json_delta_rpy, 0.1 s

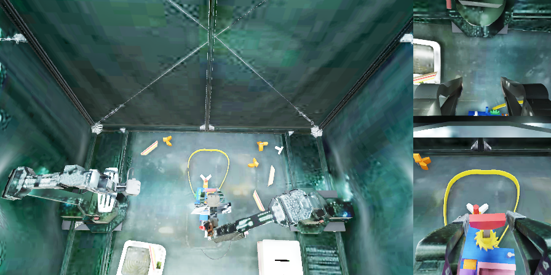R 57 -20 126, 92 5 -38, 6 -100 0, 41. L 2 336 276, 1 -9 -100, 100 2 1, 51. Camera -226 20 1231, 44 -2 -90, 1 -100 2

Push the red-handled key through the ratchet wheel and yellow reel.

{"right": {"position": {"x": 0.0, "y": 0.0, "z": -3.7}, "grip": 0.00}, "left": {"grip": 1.00}}
